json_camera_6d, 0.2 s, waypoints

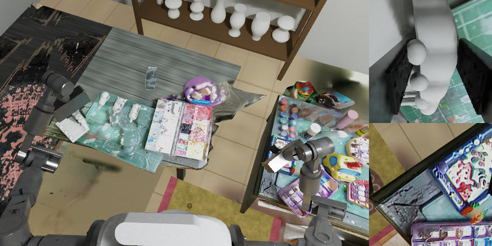R 401 158 1172, 0 18 98, 81 -58 11, 94. L -503 -24 1243, 0 45 89, 73 -61 31, 33. Camera 1314, 1 -46 -89
{"right": {"position": [0.401, 0.158, 1.172], "rotation": [-0.591, -0.792, 0.150, 0.806, -0.582, 0.107], "gripper": 0.094}, "left": {"position": [-0.503, -0.024, 1.243], "rotation": [-0.686, -0.650, 0.326, 0.727, -0.611, 0.314], "gripper": 0.033}}

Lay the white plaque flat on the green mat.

{"right": {"position": [0.401, 0.158, 1.172], "rotation": [-0.590, -0.794, 0.148, 0.808, -0.580, 0.106], "gripper": 0.094}, "left": {"position": [-0.503, -0.024, 1.243], "rotation": [-0.686, -0.650, 0.326, 0.727, -0.610, 0.314], "gripper": 0.000}}
